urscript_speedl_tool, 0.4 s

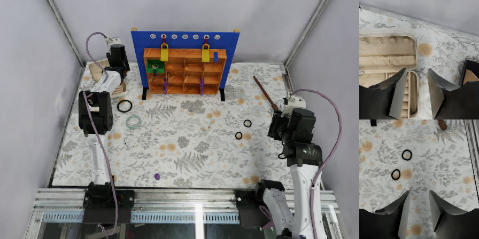R 362 757 402, 11 60 80, 99 1 -15, 30. L -295 857 803, -25 49 84, 96 0 29, 34. Camera 981, 0 87 50, 100 0 0

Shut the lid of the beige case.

speedl(in_tool([0.000, 0.000, 0.000, 0.00, 0.00, 0.00]), a=5) # right
rq_move(172) # right
speedl(in_tool([0.000, 0.000, 0.026, 0.00, -0.01, 0.00]), a=5) # left
rq_move(160) # left
